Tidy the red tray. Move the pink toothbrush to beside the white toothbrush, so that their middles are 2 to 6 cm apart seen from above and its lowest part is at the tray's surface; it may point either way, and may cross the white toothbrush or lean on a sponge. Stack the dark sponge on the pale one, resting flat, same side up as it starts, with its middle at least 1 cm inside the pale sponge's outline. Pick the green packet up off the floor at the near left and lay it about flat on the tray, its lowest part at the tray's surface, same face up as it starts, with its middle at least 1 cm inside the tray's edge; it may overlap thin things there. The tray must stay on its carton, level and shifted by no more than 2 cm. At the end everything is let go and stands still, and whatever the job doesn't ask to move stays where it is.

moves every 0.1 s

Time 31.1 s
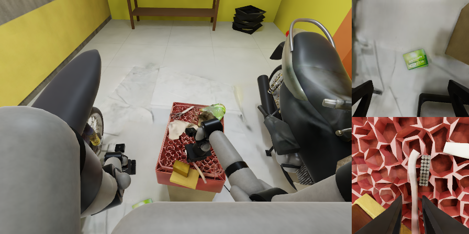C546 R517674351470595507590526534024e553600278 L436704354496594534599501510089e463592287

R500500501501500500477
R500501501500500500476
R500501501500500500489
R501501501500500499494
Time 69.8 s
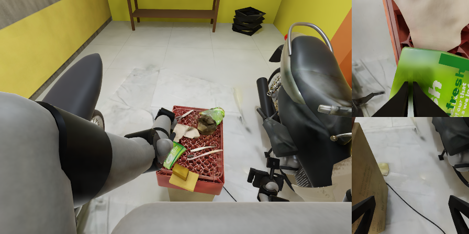C546 R601688346521557580597500475089e562611242 L488680375505598518595501469005e484578301

hold
hold
hold
L500501500500499500523
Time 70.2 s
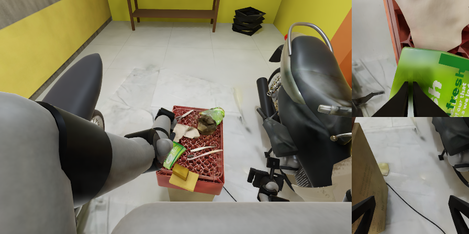C546 R600688346520557580597500475089e562611242 L488680375505598518595501469007e484578301

L500501500500499500523
L500501501500500500518
hold
hold
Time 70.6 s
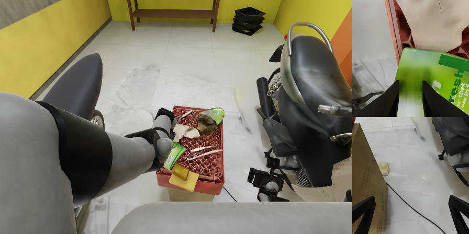C546 R600688346520557580597500475089e562611242 L488679375505598518595501470026e485578301

hold
hold
L500491500
L501481500
R500498501 L495472502500500500505
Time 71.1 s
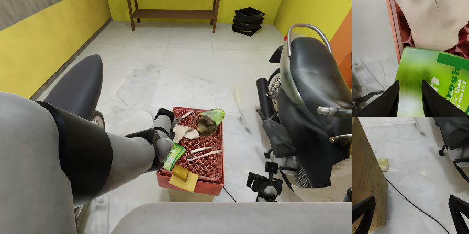C546 R600695343520559578597500475089e562611244 L488679375505598518595500470027e484578301

R501488508 L489469504500500500505
R502488509 L477475508499500500518
R501497502 L467482512500500501516
R499508495 L467488513500500502509
